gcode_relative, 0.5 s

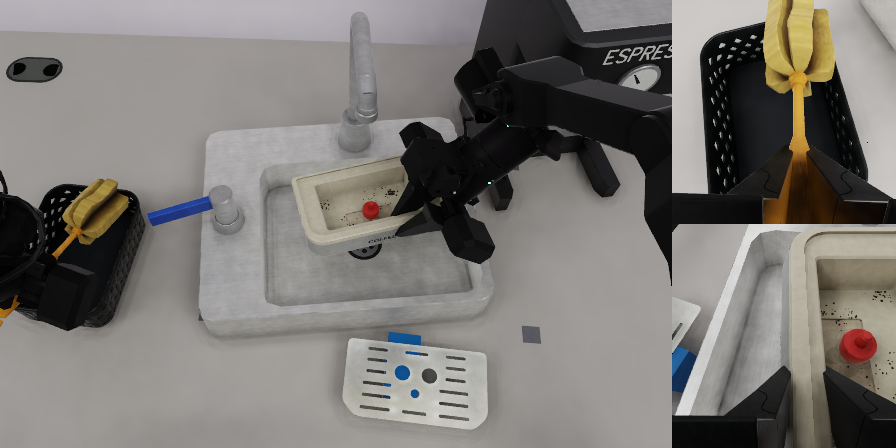R 368 -72 105, -23 66 -72, 96 29 -4, 21. L 287 347 116, 55 -8 -83, -30 -95 -11, 11. Camera -4 -6 710, 52 2 -85, 4 -100 0

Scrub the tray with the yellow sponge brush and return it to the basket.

T1 G91 G1 X0.0 Y0.0 Z0.0 A0.0 B0.0 C0.0 S0.0
T2 G91 G1 X13.0 Y15.6 Z38.8 A10.0 B0.1 C-17.6 S0.0
